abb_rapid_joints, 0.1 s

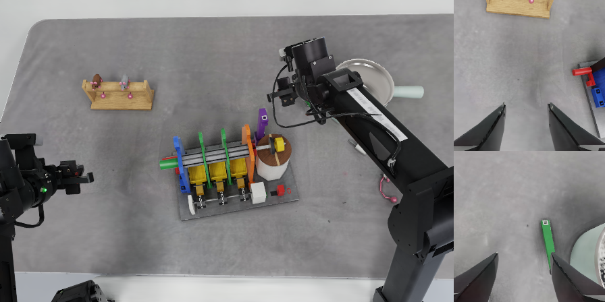R joints 21 110 95 -36 7 2, 491 -134 150, 59 7 -80, 26 -96 10, 44. L joints 19 54 58 -57 19 10, 251 332 214, 59 -9 -80, 2 -99 12, 33. Camera -1 2 866, 41 4 -91, 2 -100 -3
T_ROB_R: MoveAbsJ [21.4,110.4,95.0,-35.5,6.6,1.7], vmax, fine, tool0;
T_ROB_R: g_MoveTo 43.7;
T_ROB_L: MoveAbsJ [18.6,54.4,57.8,-57.1,18.7,9.8], vmax, fine, tool0;
T_ROB_L: g_MoveTo 33.4;

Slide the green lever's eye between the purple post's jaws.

T_ROB_R: MoveAbsJ [22.8,112.3,93.7,-34.2,16.2,11.4], vmax, fine, tool0;
T_ROB_R: g_MoveTo 44.2;
T_ROB_L: g_MoveTo 34.0;
